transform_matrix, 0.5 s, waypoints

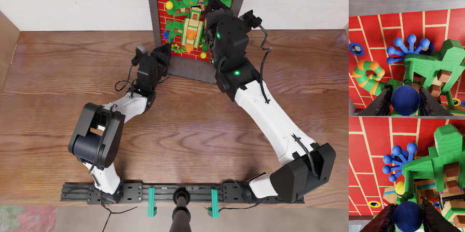R 492 -85 410, 100 8 -4, -3 -8 -100, 24. L 514 52 192, 92 -35 -15, 11 -13 98, 23. Camera 0 21 873, 34 1 -94, 0 -100 -1
right matrix: 0.079 -0.032 0.996 0.492 -0.994 -0.076 0.076 -0.085 0.074 -0.997 -0.037 0.410; gripper: 0.024
left matrix: 0.366 0.114 0.924 0.514 0.927 -0.135 -0.351 0.052 0.085 0.984 -0.155 0.192; gripper: 0.023

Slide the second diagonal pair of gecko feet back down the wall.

right matrix: 0.082 -0.009 0.997 0.492 -0.994 -0.069 0.081 -0.080 0.068 -0.998 -0.015 0.420; gripper: 0.012
left matrix: 0.363 0.090 0.927 0.520 0.928 -0.127 -0.351 0.048 0.086 0.988 -0.129 0.203; gripper: 0.012
